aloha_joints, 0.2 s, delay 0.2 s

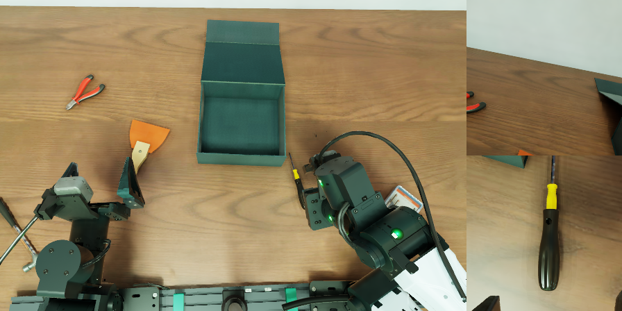R joints 31 52 36 -48 8 16, 201 -167 128, 42 9 -90, 22 -98 0, 50. L joints -7 0 2 -6 -5 -11, 241 238 199, 100 -1 -9, 0 -99 17, 99. Camera 63 29 785, 32 -4 -95, -3 -100 4
[-0.128, 0.000, 0.036, -0.105, -0.079, -0.196, 1.00, 0.543, 0.913, 0.635, -0.833, 0.148, 0.271, 0.50]

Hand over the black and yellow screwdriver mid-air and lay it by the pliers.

[-0.128, 0.000, 0.036, -0.105, -0.079, -0.196, 1.00, 0.500, 1.182, 0.543, -0.651, 0.099, 0.264, 0.48]
